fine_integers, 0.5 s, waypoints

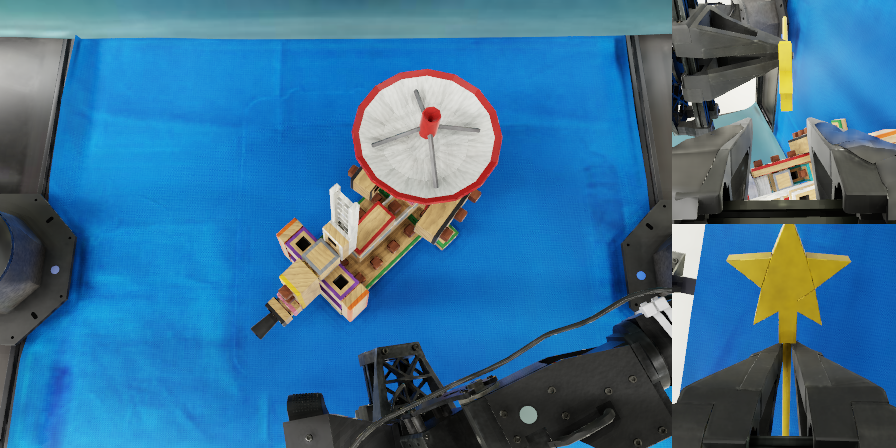R -203 -24 203, -11 37 -92, 98 19 -4, 4. L -230 86 244, 16 -91 -39, -10 38 -92, 29. Camera -174 -5 791, 30 2 -95, 2 -100 -2
-20301,-2432,20251,-17876,-21509,-3173,359,-22963,8582,24414,-2606,25477,-16871,2867

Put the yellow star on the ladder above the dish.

-20635,-2520,20958,-17545,-21426,-3272,0,-22581,7491,24455,-2825,25456,-16957,2890
